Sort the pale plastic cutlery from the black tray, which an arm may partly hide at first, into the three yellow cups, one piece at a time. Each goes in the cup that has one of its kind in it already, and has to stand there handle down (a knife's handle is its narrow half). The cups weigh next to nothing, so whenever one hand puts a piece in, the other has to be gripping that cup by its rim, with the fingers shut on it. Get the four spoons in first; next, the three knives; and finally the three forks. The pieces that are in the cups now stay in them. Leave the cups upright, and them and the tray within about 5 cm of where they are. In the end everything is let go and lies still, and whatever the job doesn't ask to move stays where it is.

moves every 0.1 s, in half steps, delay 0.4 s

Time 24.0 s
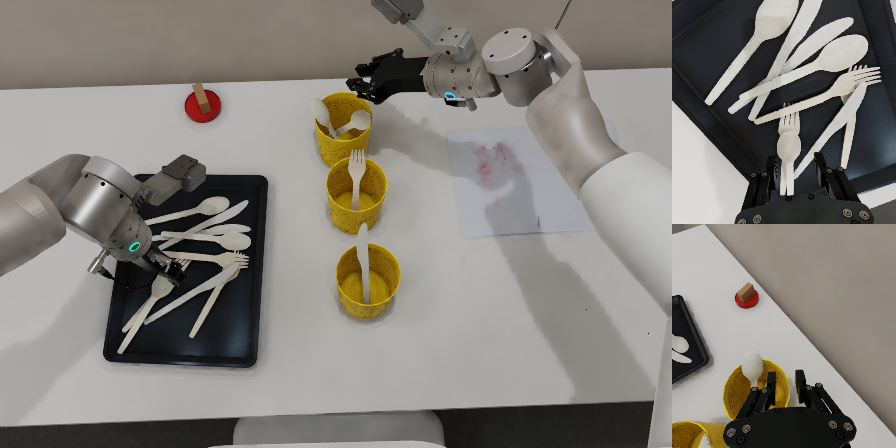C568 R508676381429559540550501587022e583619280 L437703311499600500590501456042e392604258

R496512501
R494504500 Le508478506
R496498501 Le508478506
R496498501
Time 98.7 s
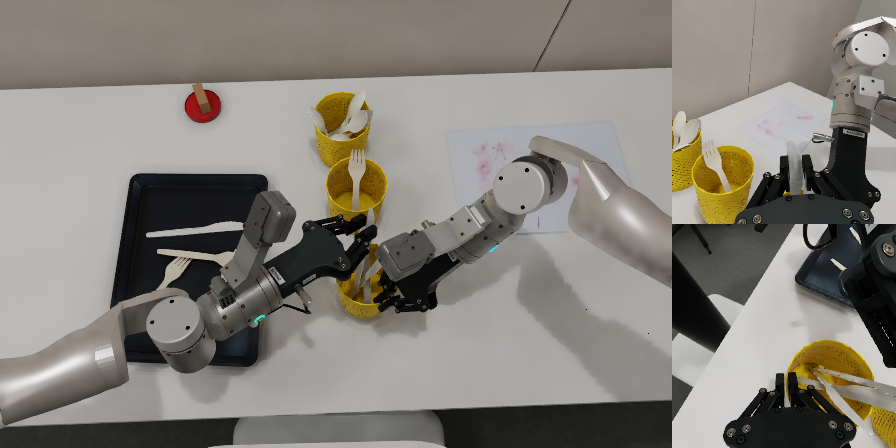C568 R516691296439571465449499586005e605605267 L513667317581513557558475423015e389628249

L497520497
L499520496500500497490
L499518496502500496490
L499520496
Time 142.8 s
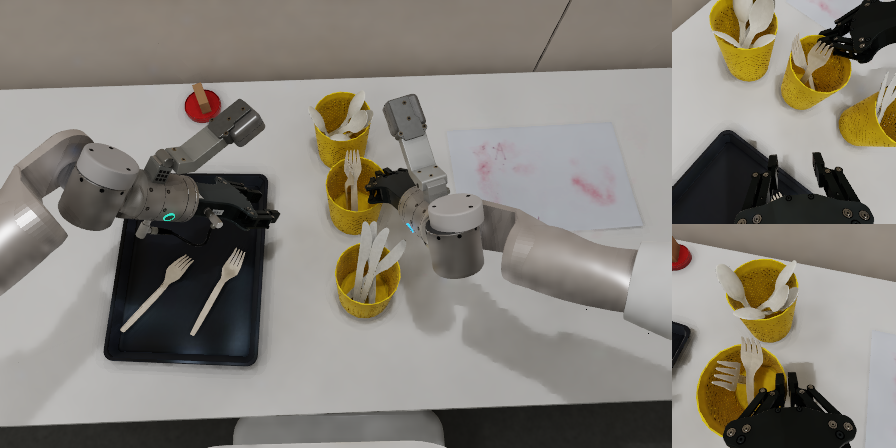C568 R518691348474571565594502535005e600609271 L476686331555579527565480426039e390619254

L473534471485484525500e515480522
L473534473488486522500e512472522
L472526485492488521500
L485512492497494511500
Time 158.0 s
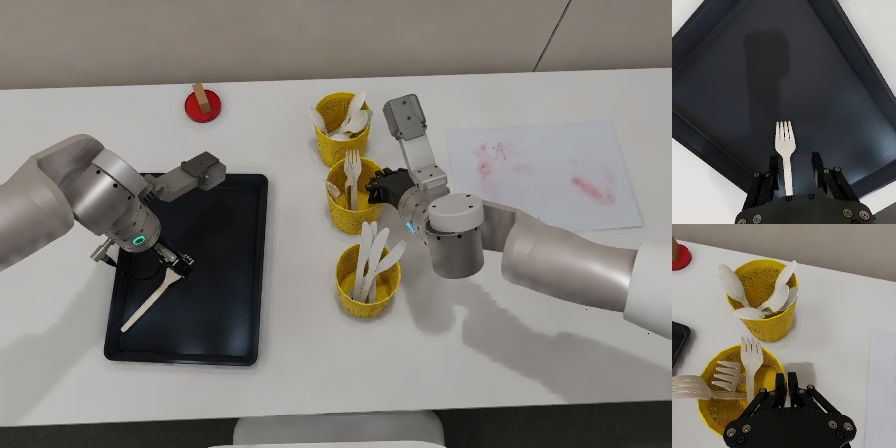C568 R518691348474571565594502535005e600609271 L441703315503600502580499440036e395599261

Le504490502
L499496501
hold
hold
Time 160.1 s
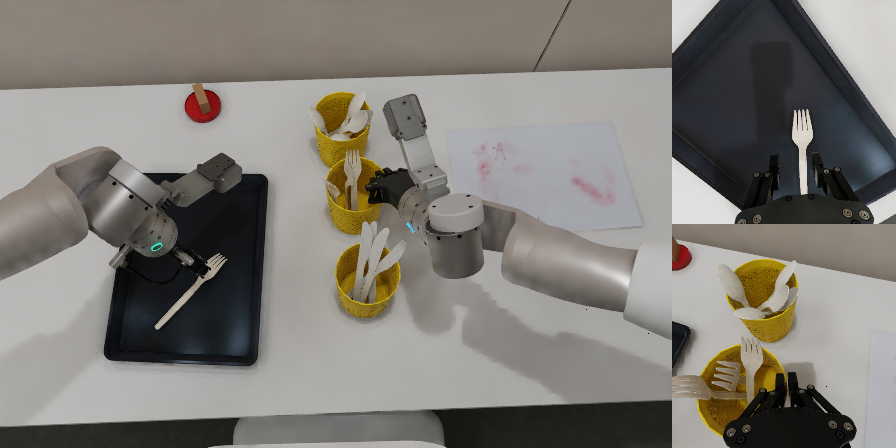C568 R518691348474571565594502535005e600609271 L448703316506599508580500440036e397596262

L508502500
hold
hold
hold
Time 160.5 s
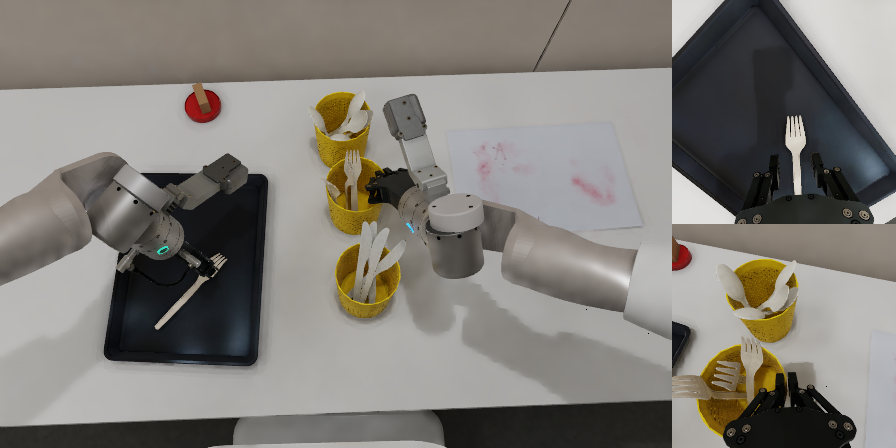C568 R518691348474571565594502535005e600609271 L451703316508599511580500439036e397596262

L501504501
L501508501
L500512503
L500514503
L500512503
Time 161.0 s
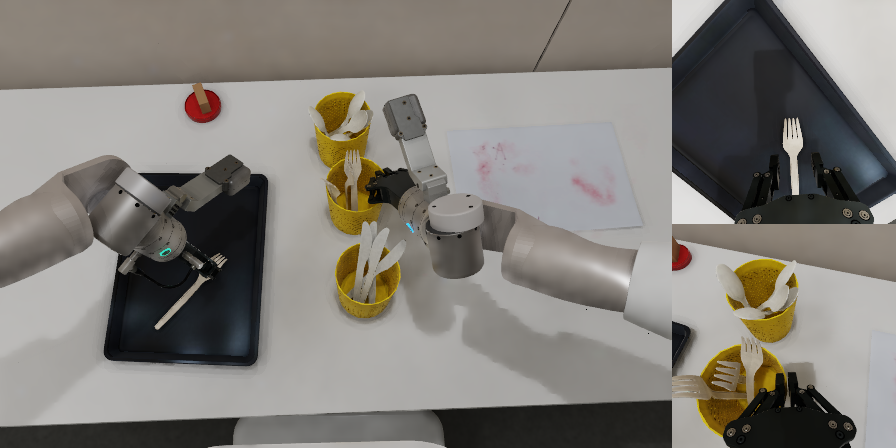C568 R518691348474571565594502535005e600609271 L452703316509599511580500439036e397596262

L500512503
L500514503
L500514500
L499516499
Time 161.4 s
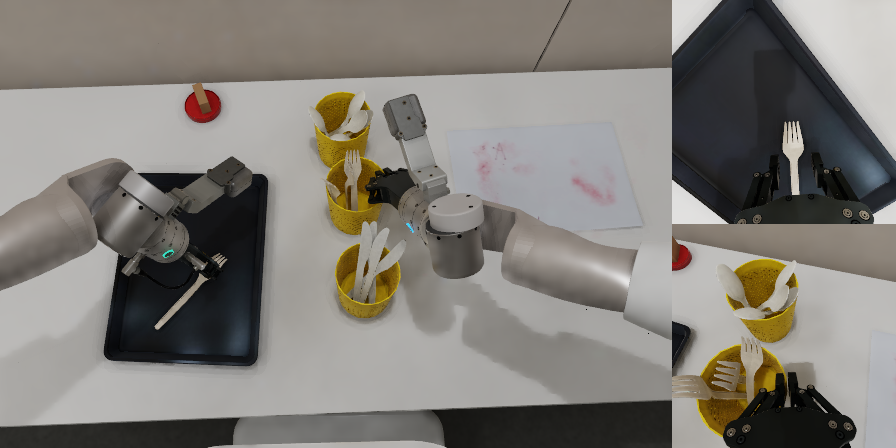C568 R518691348474571565594502535005e600609271 L452705316509599512579500439036e398597263

L499516501
L497514500
L497514500
L499516499
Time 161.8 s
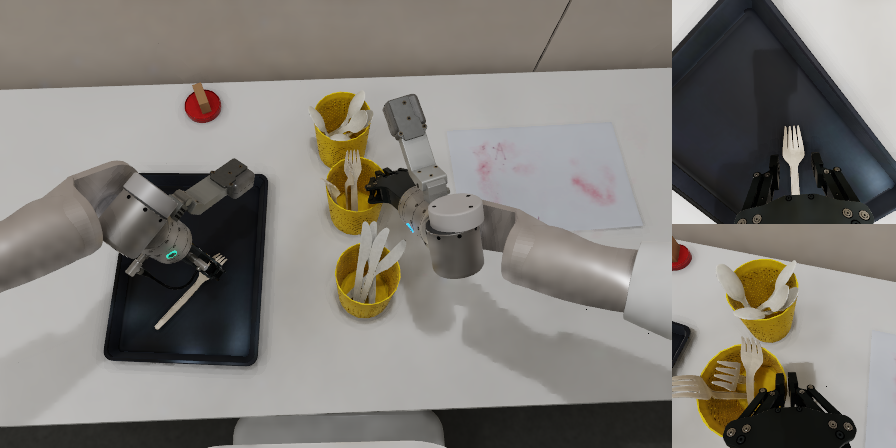C568 R518691348474571565594502535005e600609271 L452707317509599512579500439036e398598264

L499514499
L499512499
L497512500
L497512500
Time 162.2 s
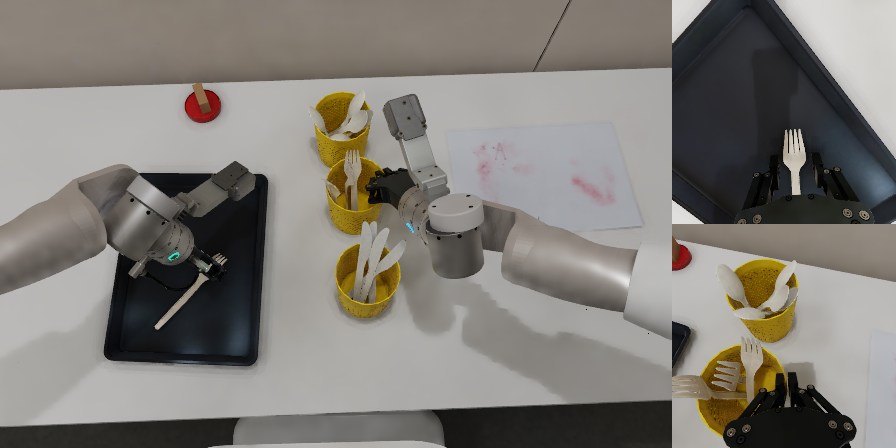C568 R518691348474571565594502535005e600609271 L452710317509599512579500439036e399600264

L497510500
L499510499
L499510499
L497510497
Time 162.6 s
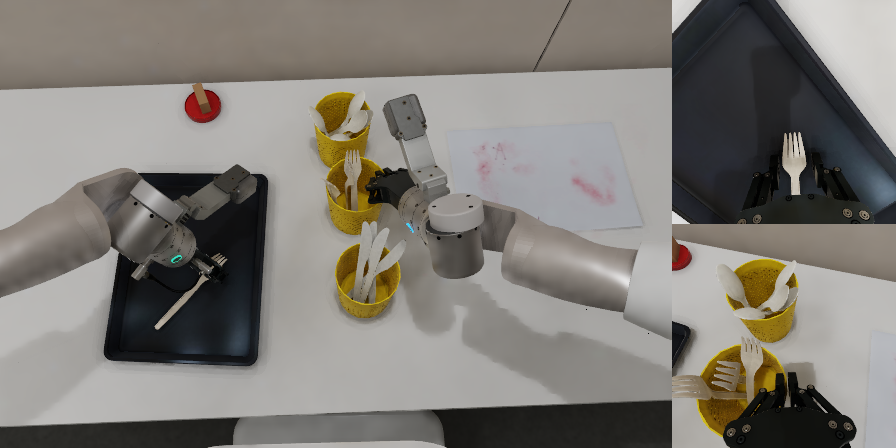C568 R518691348474571565594502535005e600609271 L452712317509599512579500439036e399601265

L496510496e496514498
L496510496e496516498
L497512494
L500500500
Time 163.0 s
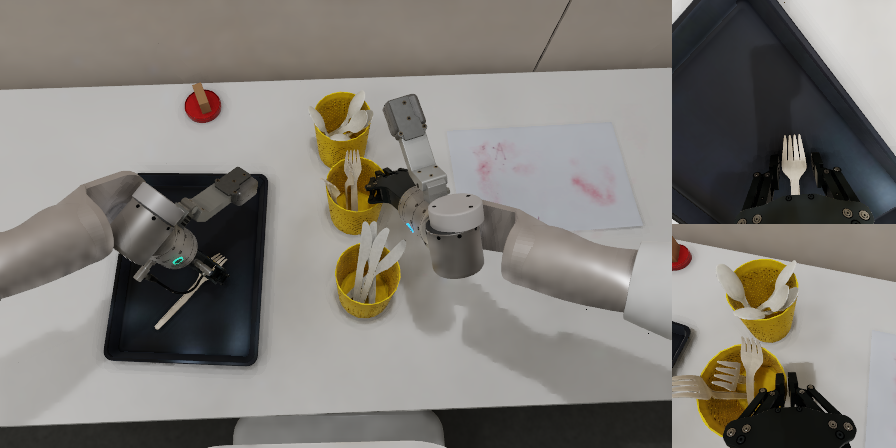C568 R518691348474571565594502535005e600609271 L453713317509599512579500439036e400601265

hold
hold
hold
L499502499
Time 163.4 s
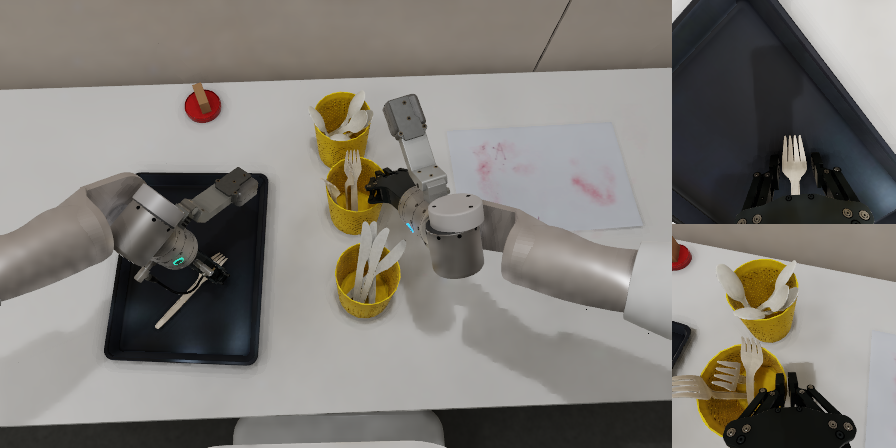C568 R518691348474571565594502535005e600609271 L453713317509599512579500439036e399603265

L499504499
L500504497501500499490
L500506497501500499490
L500506497500500500467
L500504497500500500472
L500490497500500500475
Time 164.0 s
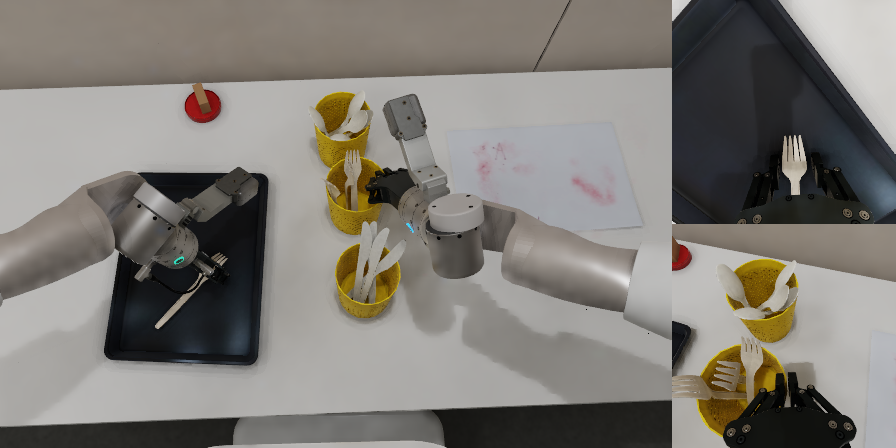C568 R518691348474571565594502535005e600609271 L453713317509599512580500439036e399603265

L499476499500500500475
L500458503500500500475
L501448504
L503444506
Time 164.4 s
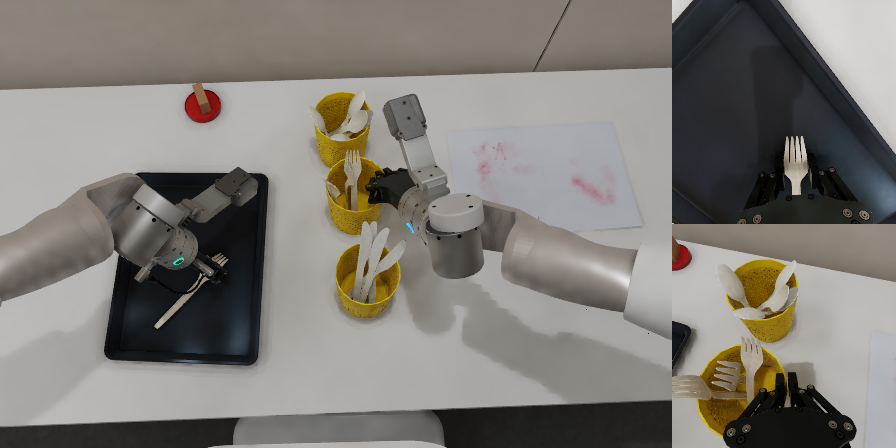C568 R518691348474571565594502535005e600609271 L453714317509599512580500439025e399603265

L501446504
L503466506
L501486504
L501496501
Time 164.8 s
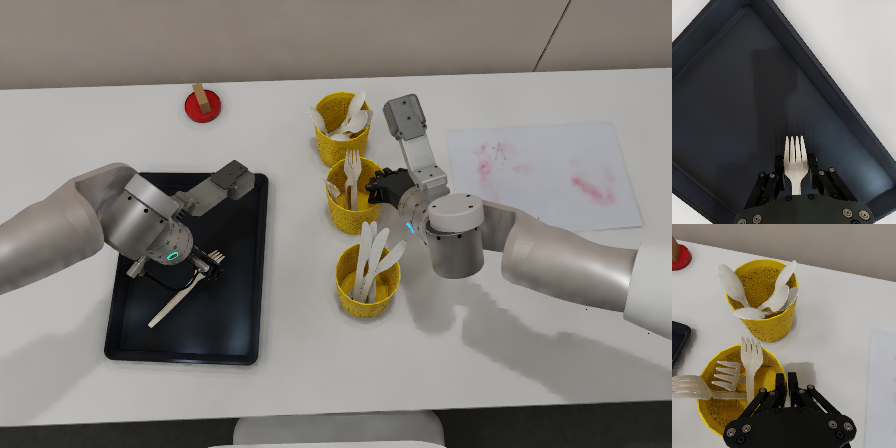C568 R518691348474571565594502535005e600609271 L452708316509599511580500440025e398600263

hold
hold
hold
hold
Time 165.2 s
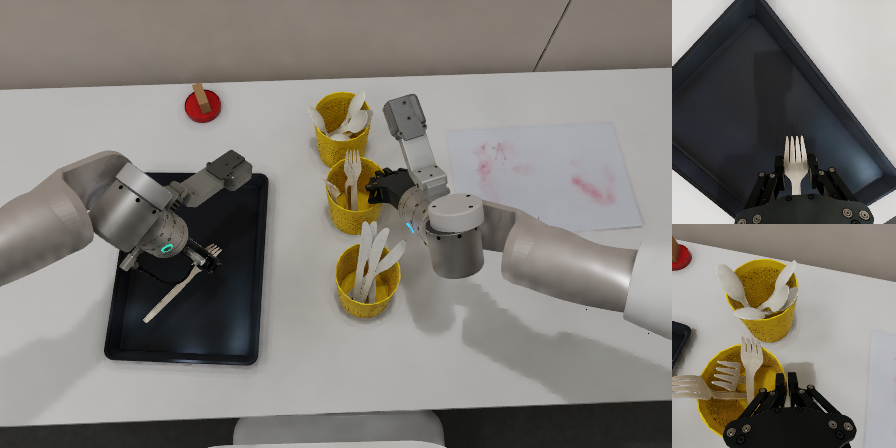C568 R518691348474571565594502535005e600609271 L453701317509599512580500440025e397597262

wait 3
L511488503503500492490
L524478505508502485490
L541462512514502474490
L552454512514500465490
L553448513516500464490
L552450512516502464490
L555450512518504464490
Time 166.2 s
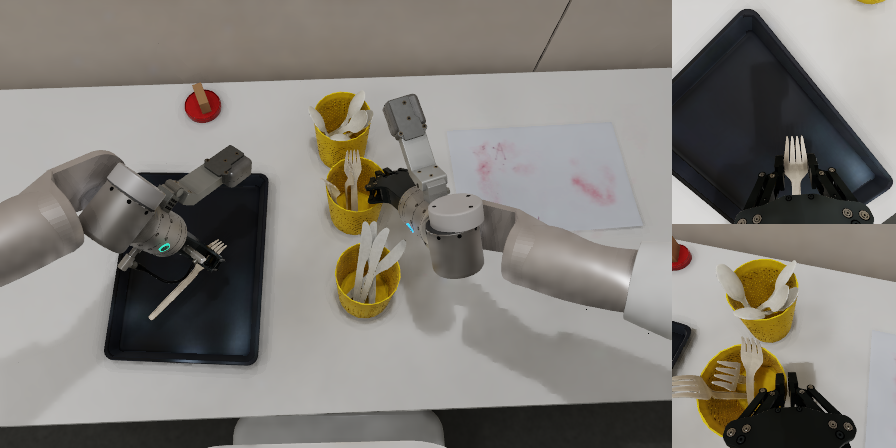C568 R518691348474571565594502535005e600609271 L455699317514598514579497439025e395597260

L552452512518506464490
L552454509518510467490
L548456510520510468490
L549456509521514470490
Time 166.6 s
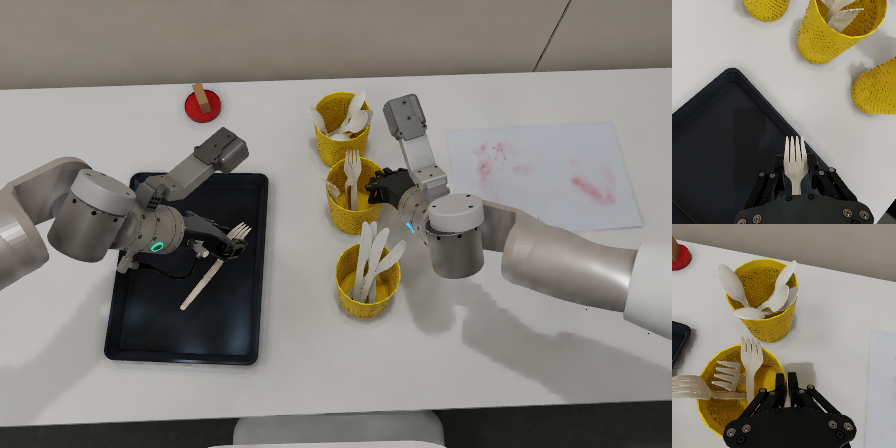C568 R518691348474571565594502535005e600609271 L467687320541587526576483437025e388599252

L546460509521516473490
L545460510522516474490
L542462513522516474490
L541464512522518477490
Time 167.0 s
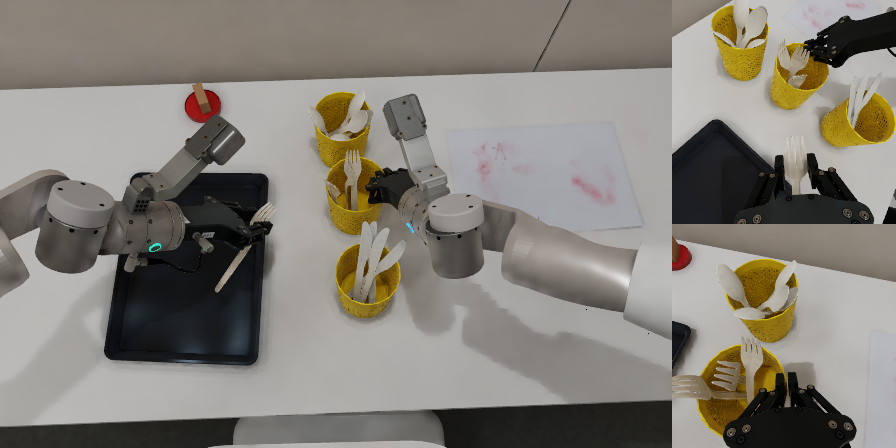C568 R518691348474571565594502535005e600609271 L478677323563570534566476428025e385602247

L541466512524520478490
L541466512524522478490
L539468513524520478490
L538468514525520480490e517528528
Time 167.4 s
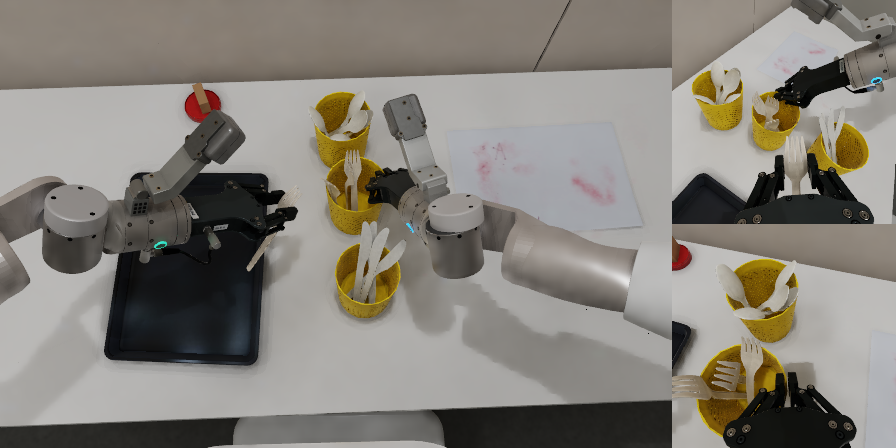C568 R518691348474571565594502535005e600609271 L488668325579551535551477417025e385604247

L539470513525522480490e520530531
L539468513524520478490
L539470513525520480490
L539474513525520480490
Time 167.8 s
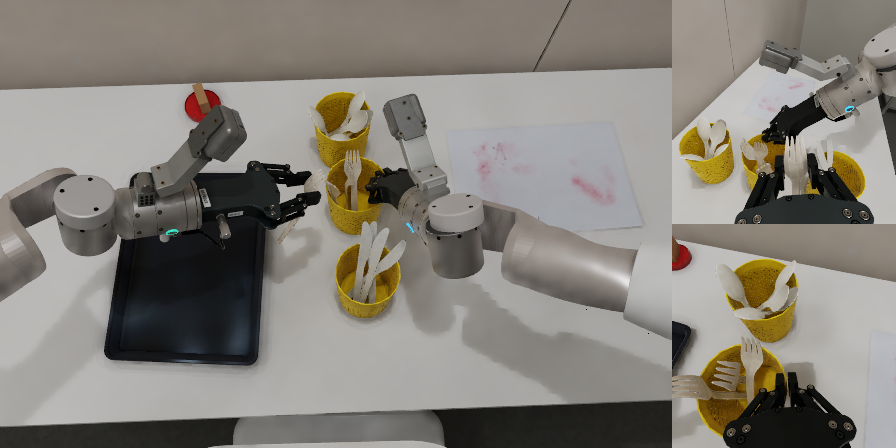C568 R518691348474571565594502535005e600609271 L496660327589534530537485408025e387606250

L538478514525520480490
L529506514523520481490
L522528515523520481490
L507558513513512488490
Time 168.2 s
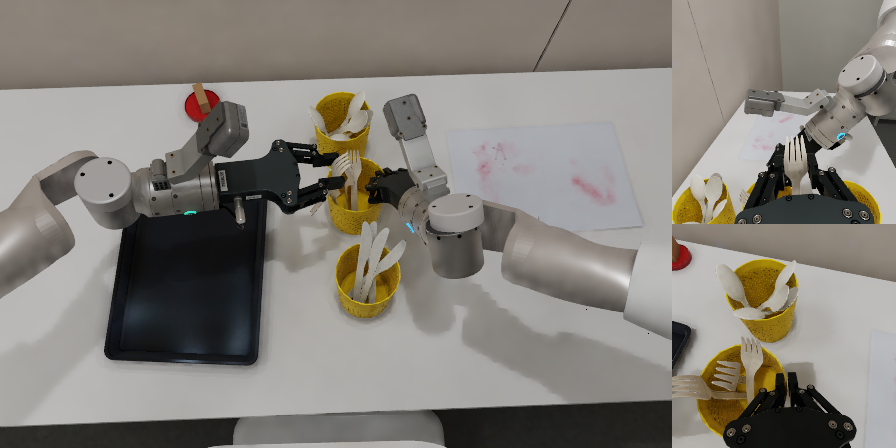C568 R518691348474571565594502535005e600609271 L504652329597514520521498402025e391611257

L494572511506504495490
L491550505
L494542503
L494542503501502499490
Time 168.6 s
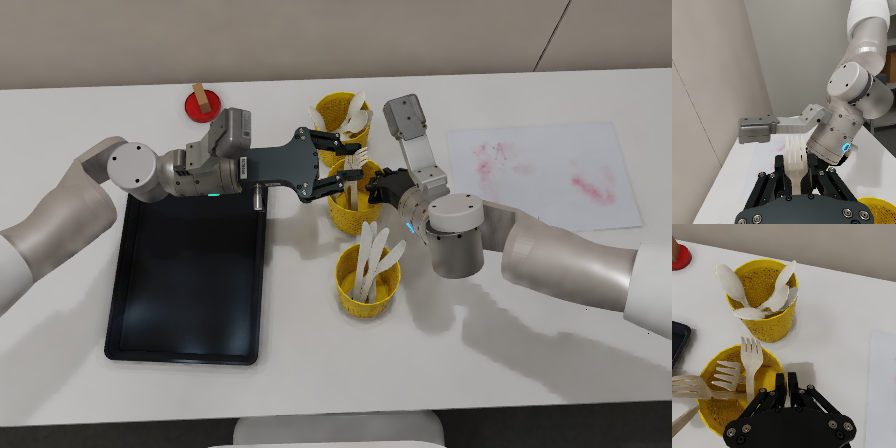C568 R518691348474571565594502535005e600609271 L510650331600497506506514401025e401619266

L493548501
L494530503
L496524501501500499490e510524496
L496522501e513526499
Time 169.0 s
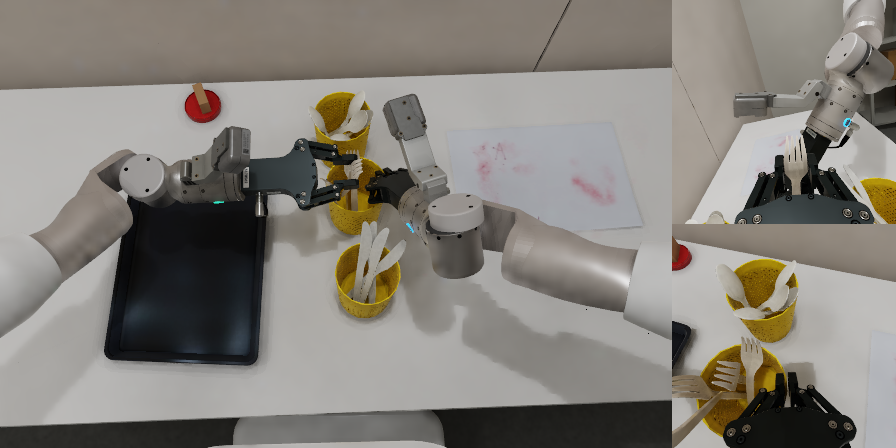C568 R518691348474571565594502535005e600609271 L509661333600494504504517402025e406626268

L497526500
L497522500501502499490
L497520500
L499520501
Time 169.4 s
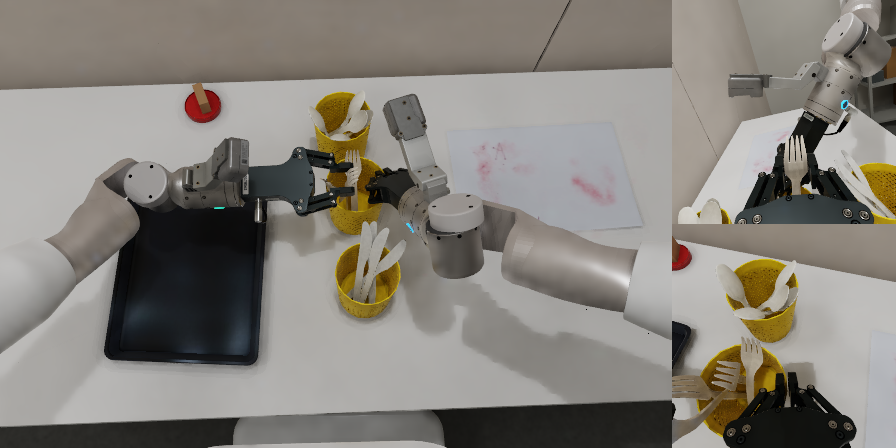C568 R518691348474571565594502535005e600609271 L508667333600494503504518402025e409631268

L499518501
L497516500
L497510500
L499506499
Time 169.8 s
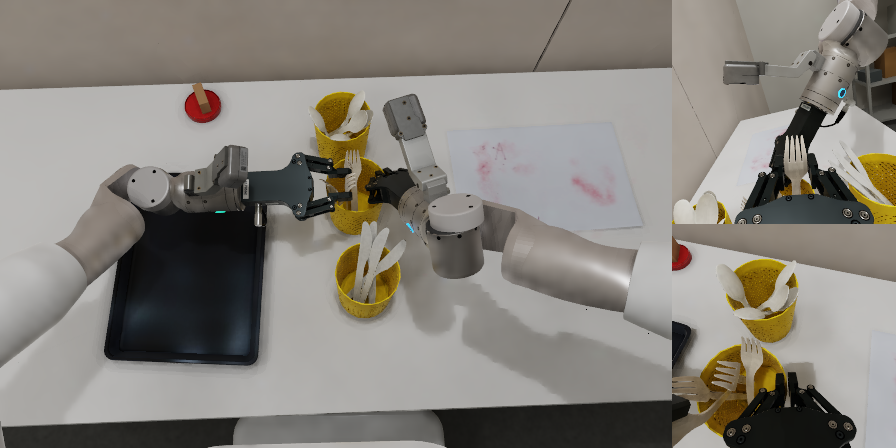C568 R518691348474571565594502535005e600609271 L507671333600493502503519402025e411634269

hold
hold
hold
hold
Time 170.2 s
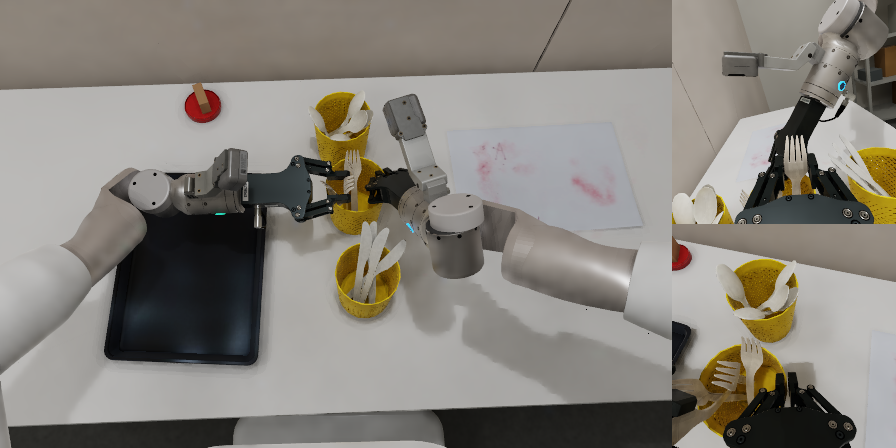C568 R518691348474571565594502535005e600609271 L507673334600493502503518402025e413635269

hold
L500500500500500500514
L500500500500500500512
L500500500500500500510
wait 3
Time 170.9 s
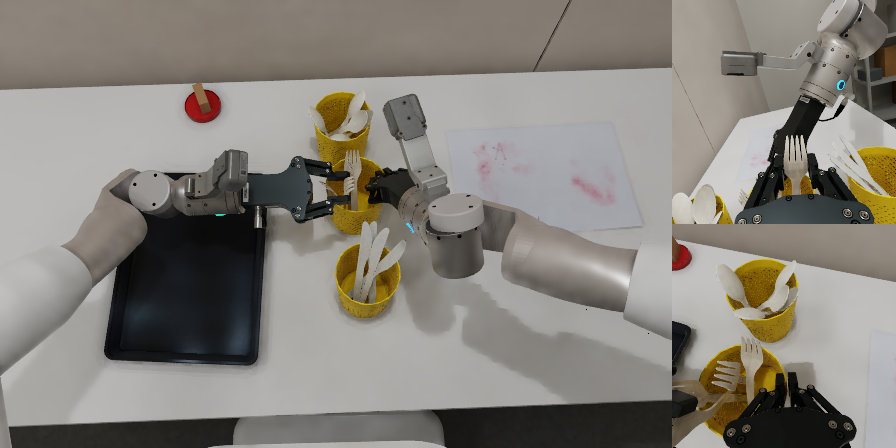C568 R518691348474571565594502535005e600609271 L507673333600493502503519402030e413635269

hold
L490490501
L480480499
L462460500
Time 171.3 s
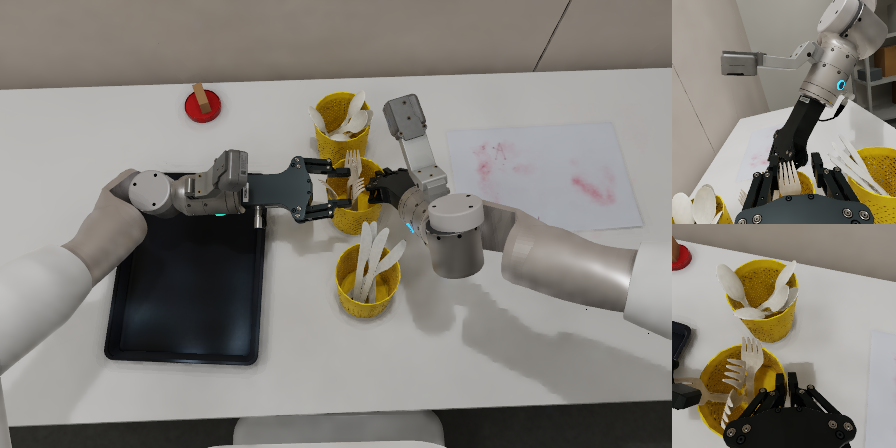C568 R518691348474571565594502535005e600609271 L507673333600493502503519402036e412635268

L452448501
L446442504
L448442499
L462456500
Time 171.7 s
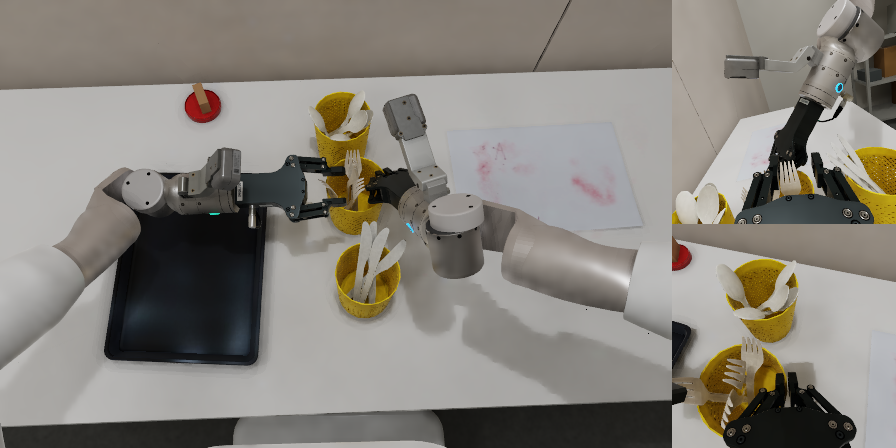C568 R518691348474571565594502535005e600609271 L504671333600493502503518402036e410634268

L462456500
L456450500
L462458503
R500500500500500500518 L484478501
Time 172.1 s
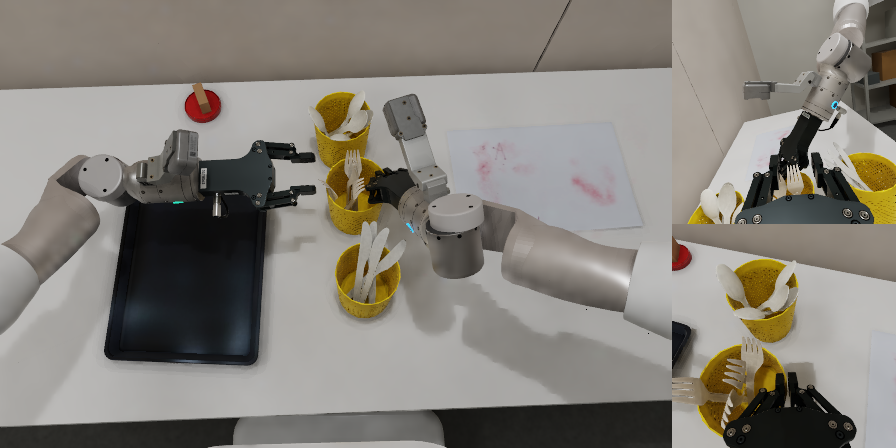C568 R518691348474571565594502535005e600609271 L494661333600493502503518402036e402628264

R500500500500500500518 L500494497
R500500500500500500515
hold
hold
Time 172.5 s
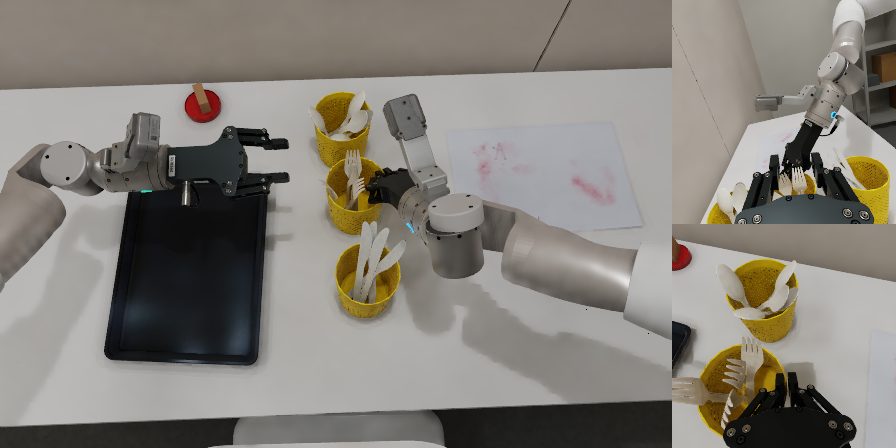C568 R518691348474571565594502535006e600609271 L487654333600493502504519402036e398625261

hold
hold
hold
hold
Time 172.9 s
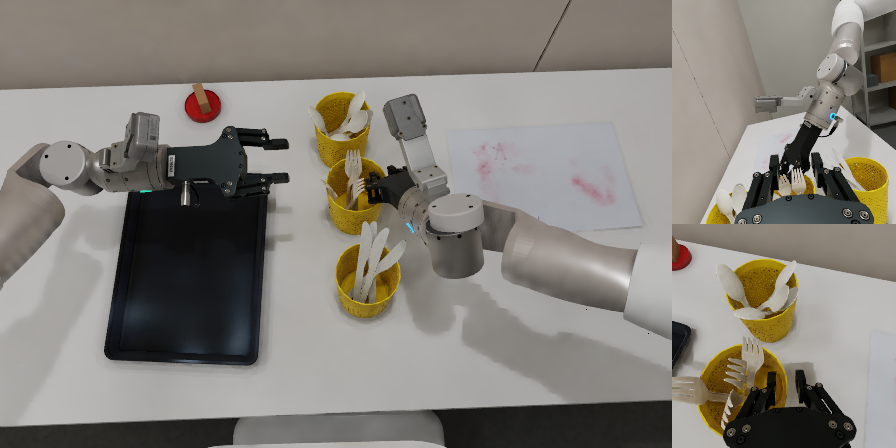C568 R518691348474571565594502535022e600609271 L487653333600493502503519402036e398624261

R500482500
R500464500
R500440503
R500434500
R500438503
R499464501
R499472501
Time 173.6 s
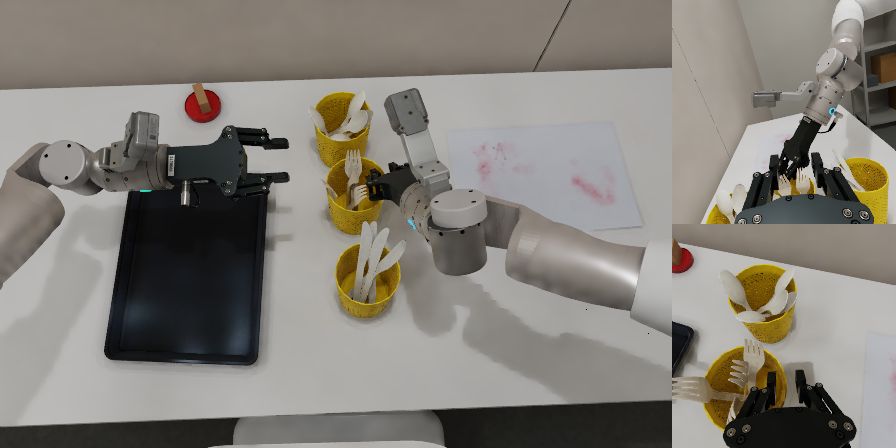C568 R519687348475572565594502535022e601607270 L487653333600493502503519402036e398624261

R500472500
R500468503
R500474500e506502495
R499480499e506504495
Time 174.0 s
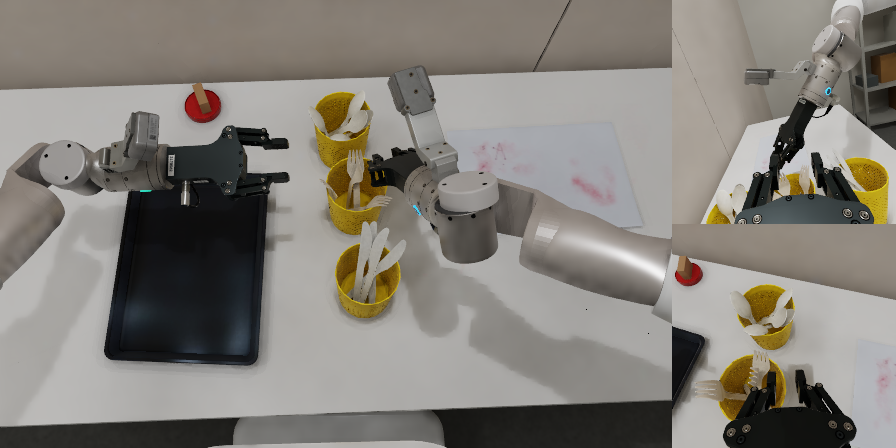C568 R519677348474571565594502535022e603603269 L487653333600493502503519402036e398624261

R499484499
R499486499
R500482500
R500482500
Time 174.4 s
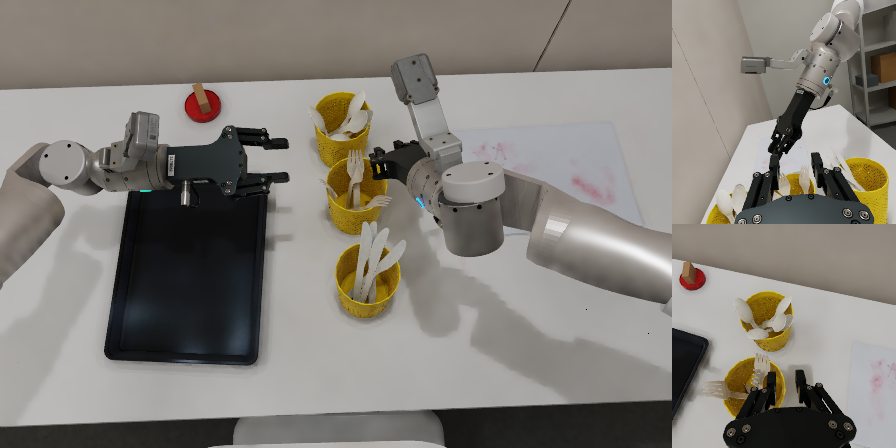C568 R519672348475571566594501535022e604602268 L487653333600493502503519402036e398624261

R500488500
R499494501
hold
hold
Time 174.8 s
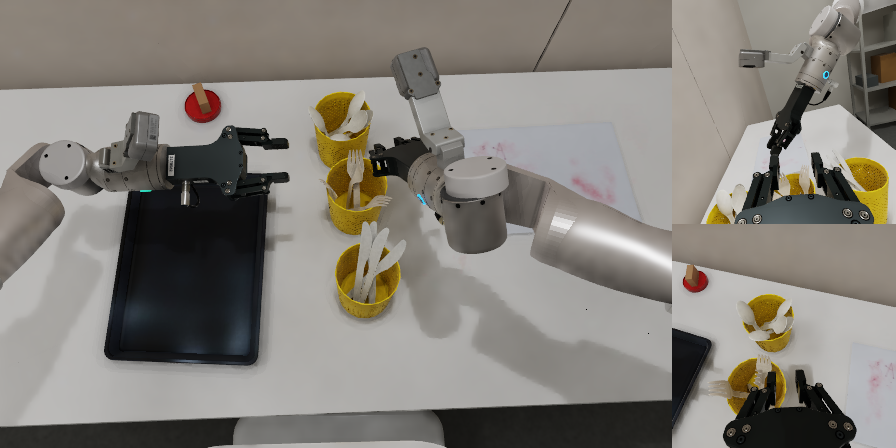C568 R519670348474571565594502535022e605602268 L487653333600493502503519402036e398624261

hold
hold
hold
hold
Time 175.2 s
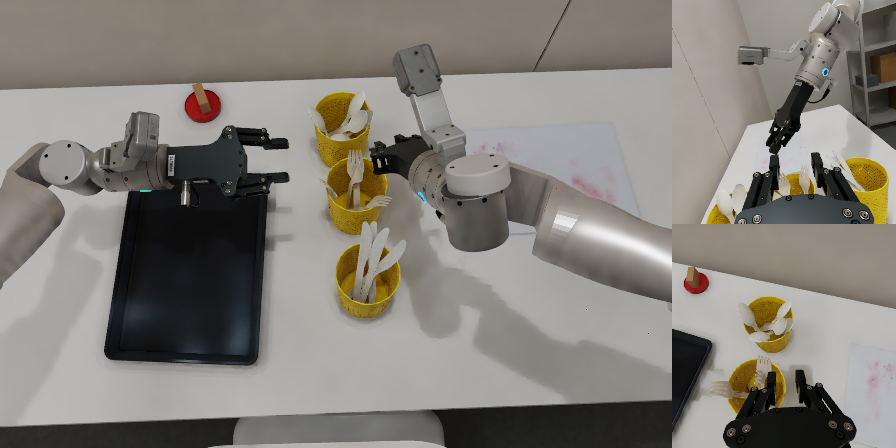C568 R519669348474571565594502535022e605601267 L487653333600493502503519402036e398624261

hold
hold
hold
hold
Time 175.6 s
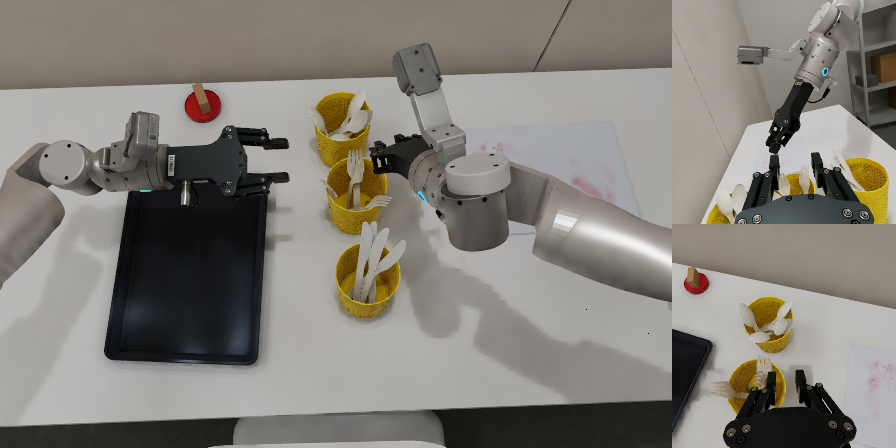C568 R519668348474571565594502535022e605601267 L487653333600493502503519402036e398624261

hold
hold
hold
hold
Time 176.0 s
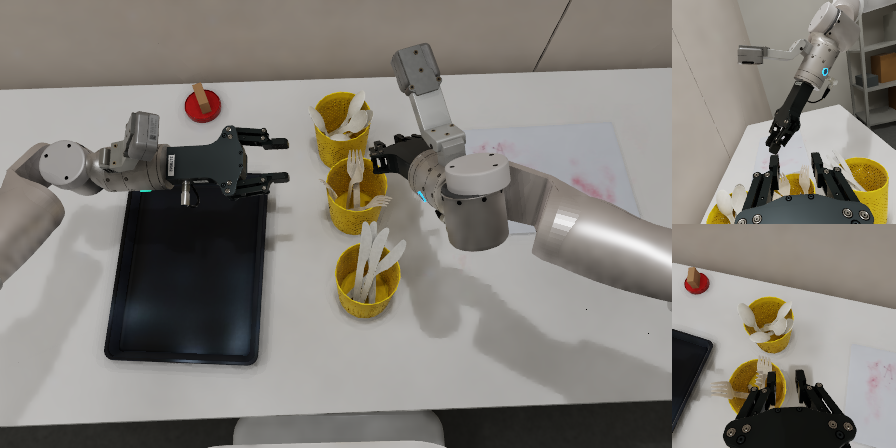C568 R519668348474571565594502535022e605601268 L487653333600493502503519402036e398624261

done
